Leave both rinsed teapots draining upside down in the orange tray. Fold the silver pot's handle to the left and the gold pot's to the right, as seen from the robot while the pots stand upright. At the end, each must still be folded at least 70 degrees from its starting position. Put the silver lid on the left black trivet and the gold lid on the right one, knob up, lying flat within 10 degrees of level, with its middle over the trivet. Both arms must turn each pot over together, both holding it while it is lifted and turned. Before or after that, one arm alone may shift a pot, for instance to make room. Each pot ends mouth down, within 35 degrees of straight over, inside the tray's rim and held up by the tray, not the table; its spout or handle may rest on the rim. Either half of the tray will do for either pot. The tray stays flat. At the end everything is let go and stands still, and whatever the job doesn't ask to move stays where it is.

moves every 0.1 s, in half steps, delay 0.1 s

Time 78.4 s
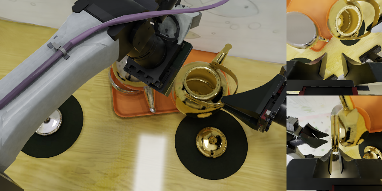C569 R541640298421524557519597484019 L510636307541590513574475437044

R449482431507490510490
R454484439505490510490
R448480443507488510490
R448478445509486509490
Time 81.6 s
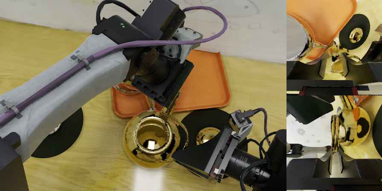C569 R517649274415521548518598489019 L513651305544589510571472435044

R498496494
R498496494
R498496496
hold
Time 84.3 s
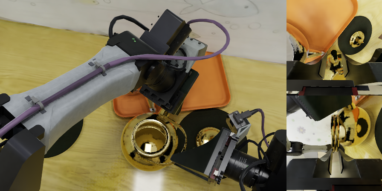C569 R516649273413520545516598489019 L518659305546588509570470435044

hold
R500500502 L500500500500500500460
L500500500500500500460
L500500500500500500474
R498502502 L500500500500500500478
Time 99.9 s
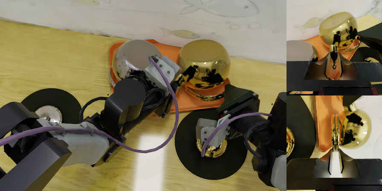C569 R550663316452549572485414548019 L521660319570524567570493429024

R498504496
R498504496496498502514 L502498500500500500519
R496504496496498502512 L502498500500500500519
R496504496496498502511 L500498502500500500518
R496504496 L476502528502484504500
R498488472 L456478533500478506500
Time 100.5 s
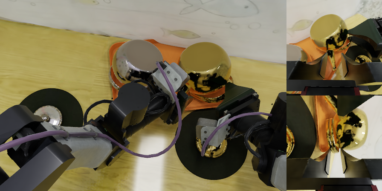C569 R551664316452550573485414549030 L527659314577522560563491422042

R500474448 L452452527500480504500
R503460428494500506500 L447428520500480506500
R504458416491502511500 L441420516498480506500
R515462425482508523500 L438440504495480510500
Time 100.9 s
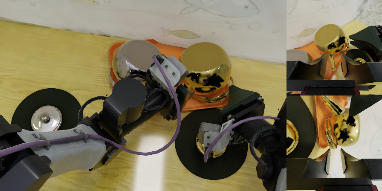C569 R552656310453547574487413547030 L525645314577516561563492423042

R523472430468512534500 L434462497489482515500
R534472436461518543500 L431474491487482517500
R540456445461520547500 L429476487485482517500
R538446447463522549500 L429476485487482517500
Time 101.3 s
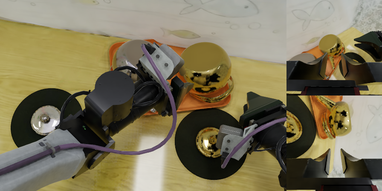C569 R560648304454549574504418557030 L521631311577514562563492423042

R534448446464522553500 L431478483487482517500
R509472451471512542500 L439502494485482517500
R487492459478504530500 L450526505485482519500
R474506466483498521500 L459542515485482519500
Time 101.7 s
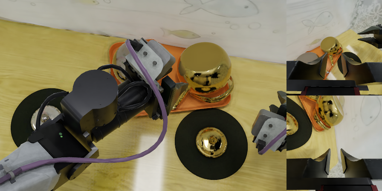C569 R568641301455550574524427564030 L517624307577515562563492423042

R476504474489498515500 L463540519489482517500
R483496481495498510500 L463530521491482513500
R485494487499498508500 L465524520493482513500
R489492489500498506500 L467522520495484510500
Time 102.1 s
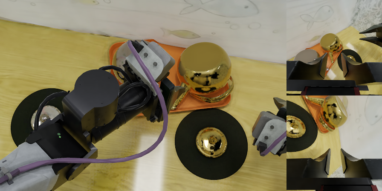C569 R566643298452551572527431567030 L516627307576520562564491424042

R493494492 L475512516497488508500
R496498496 L485504511500490504500
L492498507
L498492502
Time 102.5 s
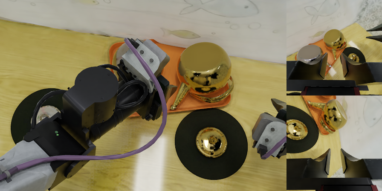C569 R565641298450549571528431567030 L513630308571525566569492428042

L500492500
L502492498
L504496498
L504498498
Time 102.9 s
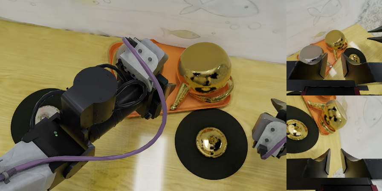C569 R564641298450549571528431567030 L512629309571524566570492429042

L504498498
hold
hold
hold
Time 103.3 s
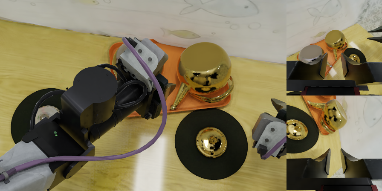C569 R564641298450549571528431567030 L512629309571524566570492429042

hold
hold
hold
hold
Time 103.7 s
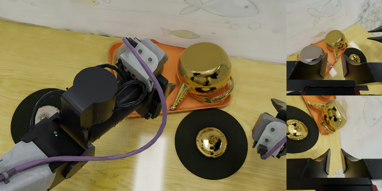C569 R564641298450549571528431567030 L512629309571524566570493429042

hold
hold
hold
hold
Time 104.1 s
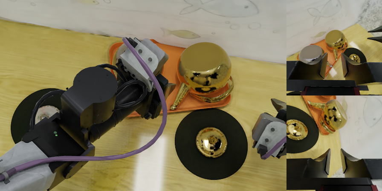C569 R564641298450549571528431567030 L512629309571524566570493429042

done
